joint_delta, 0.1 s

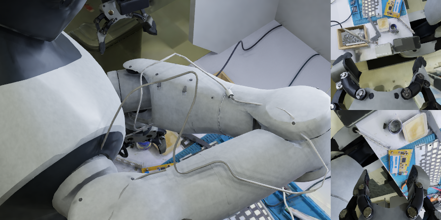R joints 12 -78 -25 -121 12 44 54, 210 19 119, 5 12 -99, 89 -45 -1, 89. L joints -25 -24 44 -98 60 -56 24, 337 222 188, -15 -70 -69, -98 21 0, 120. Camera -112 -478 1087, 36 45 -81, 78 -62 0

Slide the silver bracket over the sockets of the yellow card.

R512475477522468415505459
